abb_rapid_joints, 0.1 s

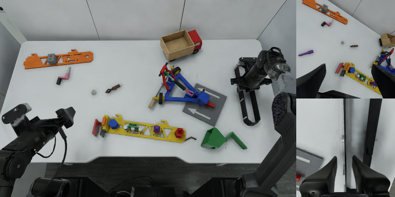R joints -10 122 -83 -2 57 -11, 393 -383 45, -1 0 -100, 0 -100 0, 28. L joints -5 36 -37 -3 50 -32, 197 272 259, 69 -11 -71, 29 -86 41, 89. Camera 2 -3 847, 40 2 -92, 1 -100 -2
T_ROB_R: MoveAbsJ [-10.2,121.6,-83.3,-1.7,56.8,-10.5], vmax, fine, tool0;
T_ROB_R: g_MoveTo 28.1;
T_ROB_L: MoveAbsJ [-4.9,35.5,-36.9,-3.1,50.4,-32.4], vmax, fine, tool0;
T_ROB_L: g_MoveTo 89.3;

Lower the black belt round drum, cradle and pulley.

T_ROB_R: MoveAbsJ [-10.3,121.9,-82.3,-1.6,54.7,-10.7], vmax, fine, tool0;
T_ROB_R: g_MoveTo 25.7;
T_ROB_L: g_MoveTo 89.5;
